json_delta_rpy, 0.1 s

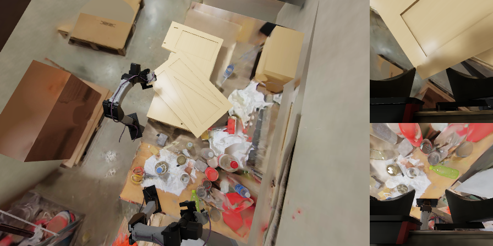R 277 -353 298, 47 2 -88, 1 -100 -2, 87. L 247 604 144, 60 15 -79, -15 -95 -29, 87. Camera 362 9 1239, 5 16 -99, 95 -31 0

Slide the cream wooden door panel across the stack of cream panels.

{"left": {"position": {"x": 7.1, "y": 10.0, "z": -0.4}, "rotation": {"roll": 0.0, "pitch": 0.1, "yaw": 0.7}}}
